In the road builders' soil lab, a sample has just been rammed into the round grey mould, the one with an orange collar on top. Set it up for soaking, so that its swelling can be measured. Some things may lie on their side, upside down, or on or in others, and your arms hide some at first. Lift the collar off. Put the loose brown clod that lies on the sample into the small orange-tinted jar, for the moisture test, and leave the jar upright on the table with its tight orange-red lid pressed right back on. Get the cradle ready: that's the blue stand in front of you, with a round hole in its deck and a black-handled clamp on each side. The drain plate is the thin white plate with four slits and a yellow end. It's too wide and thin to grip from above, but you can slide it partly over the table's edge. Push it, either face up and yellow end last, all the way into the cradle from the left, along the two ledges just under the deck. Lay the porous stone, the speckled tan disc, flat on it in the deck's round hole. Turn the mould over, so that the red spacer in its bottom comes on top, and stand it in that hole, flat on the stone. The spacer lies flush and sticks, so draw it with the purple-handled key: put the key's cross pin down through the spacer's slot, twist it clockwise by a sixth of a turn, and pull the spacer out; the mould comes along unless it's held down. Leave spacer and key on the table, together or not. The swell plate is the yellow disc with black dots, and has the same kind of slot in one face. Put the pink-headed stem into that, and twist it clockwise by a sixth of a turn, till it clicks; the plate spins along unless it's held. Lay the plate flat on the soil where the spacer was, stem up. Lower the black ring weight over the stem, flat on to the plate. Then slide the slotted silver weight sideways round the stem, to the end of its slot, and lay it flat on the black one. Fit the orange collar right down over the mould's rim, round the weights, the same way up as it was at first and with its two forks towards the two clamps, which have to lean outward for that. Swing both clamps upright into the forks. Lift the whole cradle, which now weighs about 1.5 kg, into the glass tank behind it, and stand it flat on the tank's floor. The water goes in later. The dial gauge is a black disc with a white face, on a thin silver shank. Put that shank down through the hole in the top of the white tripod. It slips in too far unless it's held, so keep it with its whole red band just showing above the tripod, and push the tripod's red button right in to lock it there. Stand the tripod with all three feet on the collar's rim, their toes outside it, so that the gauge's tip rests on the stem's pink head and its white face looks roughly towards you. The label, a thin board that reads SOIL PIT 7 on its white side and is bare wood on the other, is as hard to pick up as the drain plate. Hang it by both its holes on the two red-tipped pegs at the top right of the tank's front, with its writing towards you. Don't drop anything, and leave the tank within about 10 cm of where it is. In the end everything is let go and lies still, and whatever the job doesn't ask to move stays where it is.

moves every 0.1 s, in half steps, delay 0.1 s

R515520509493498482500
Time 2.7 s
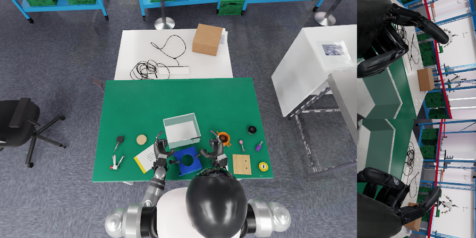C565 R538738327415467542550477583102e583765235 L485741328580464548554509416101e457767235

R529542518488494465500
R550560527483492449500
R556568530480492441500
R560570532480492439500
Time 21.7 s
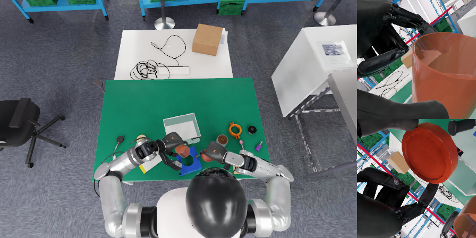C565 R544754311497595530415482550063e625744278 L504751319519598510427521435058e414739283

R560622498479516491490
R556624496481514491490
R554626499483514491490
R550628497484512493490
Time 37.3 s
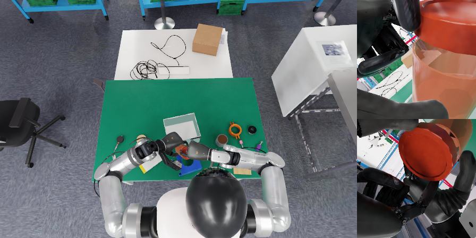C565 R513742312462580546410456503063e613736294 L504751319519598510427521435058e414739283

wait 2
R496506502
R492510506500498502490
R490512505
R492512505500498502490
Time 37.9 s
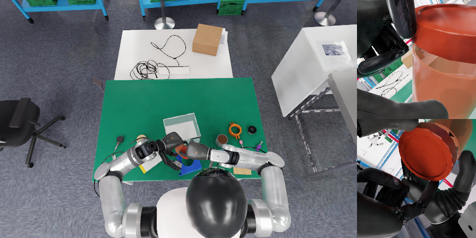C565 R512743313461580546411455502063e612737294 L504751319519598510427521435058e414739283

R492512505
R494512504
R496508502
R496508504
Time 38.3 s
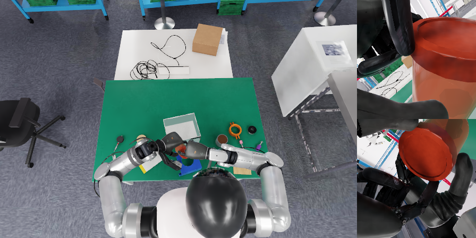C565 R511745314460580546411455501063e612737294 L504751319519598511427521435058e414739283

R496510504e493514490
R496510504e493514490
R498508504
R498508504
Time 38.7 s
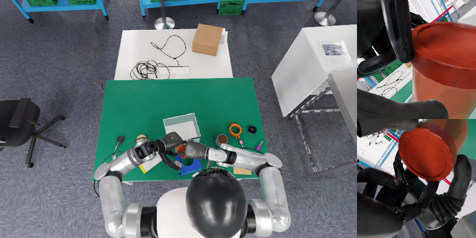C565 R510746314460579546411454501063e611739293 L503751319518598510428521434058e414739283

R498512506 L502498498
R496514506 L502498496
R498512506 L504496496
R498514506 L506494494
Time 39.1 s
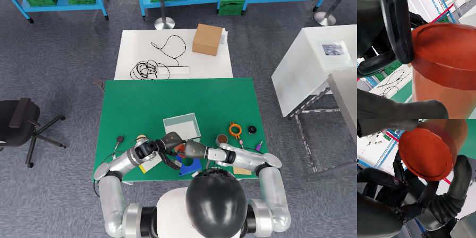C565 R510747315459579546411454501063e610739293 L503752320517598511428520434058e414739283

R498516506 L508494494
R497516508 L508494494
R498516506 L509492491500506496490
R500512504e495512492 L508494494
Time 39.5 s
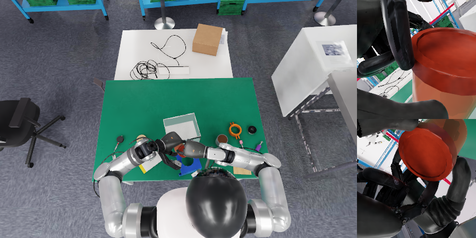C565 R509748316459579546411454501063e610739293 L503752320517598511428520433058e414739283

R500510502e495512492 L508492494
R500508502 L507492492
R502508502 L509490491
R502508502 L509490491
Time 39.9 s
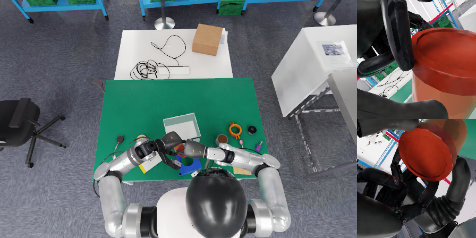C565 R509748316459579546411454501063e609740292 L502752320517598510428519434058e414739283

R502508502 L509492491
R502508502 L509492491
R502508502 L509490491
R502508502 L509490491
R502508502 L509492491
R502508502 L509492491
R502508502 L509490491
R502508502 L509490491
R504502498 L509492491
R508494494 L509492491
R509490491 L508492494
R509488491 L506494496
R506492496
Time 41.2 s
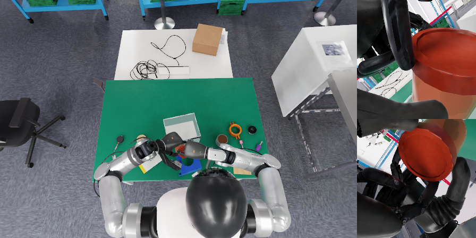C565 R510747315460580546411455502063e610740292 L504751319519598510427521435058e414739283

R504496498
L496502504
L496504504
L496504502
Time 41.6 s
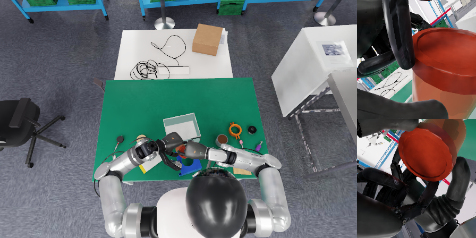C565 R511746314460580546411455502063e610740292 L504750318520598510426521436058e414739284

L496504502
L496504502
L496504502
L496504502
L496504502
L496504502
L496504502
L496504502
L498502504500498502534
L500502506500498502534
L500502504500498500525
L502500500500500498505
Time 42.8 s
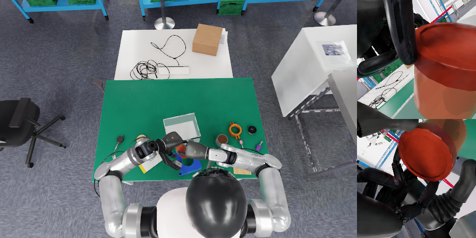C565 R511746314460580546411455502063e610740292 L504751319519598510427521435081e414739284

L496474496
L490448493
L462486502496494504496
L435542510493486508500
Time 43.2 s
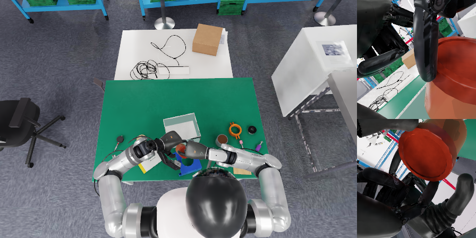C565 R511746314460580546411455502063e610740292 L502746319518598510428520434083e413738284

R498504502 L419582511489482511492
R496506504 L417594511487482511493
R496504504 L414602509485480511490
L417602511487480511493
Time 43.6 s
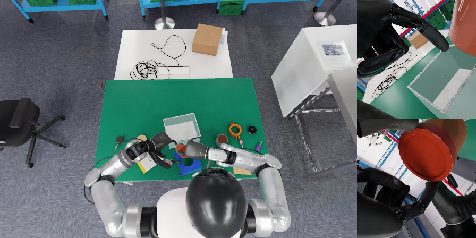C565 R511747315461580546411455502063e610740292 L486761322511599505436511424075e404738275

L417602511487482511492
L418600509485482511494
R523522481494506496490 L418600509485482511491
R546542461485510491490 L418600509487482511494
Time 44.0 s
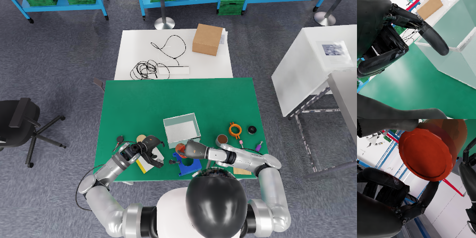C565 R511747314461580546411455503063e611740291 L468781326503600497447499415061e398739268

R585530452471516480490 L419600511487482511492
R613504455464524472490 L419598511487482511494
R625476486466526470490 L430592508489484509494
R625466506464526470490 L440588506490486507500
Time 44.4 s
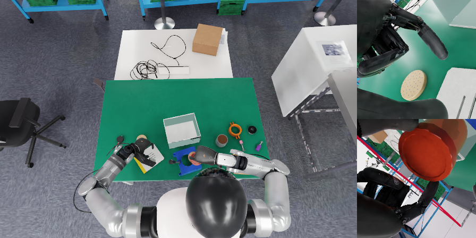C565 R529751305480593530407473523063e621741285 L451801329496599489459488410049e398741265

R616502527471526478490 L470570502494492504500
R606548529473524484490 L494554498
R589598518473520490490e579476445 L508528495
R569616514480516495490e563482444 L506510496
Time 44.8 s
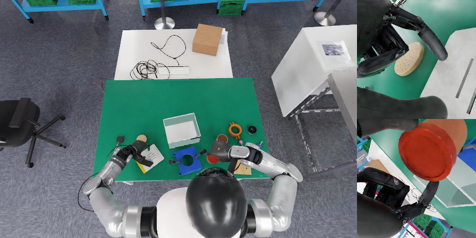C565 R551755309497599511409492542063e631738280 L444813330493599485464484408047e402744266

R560632502482510497490 L506500498
R550632499486508501490 L506500498
R542632493486508501490 L506500498
R536626494486508501490 L506500498
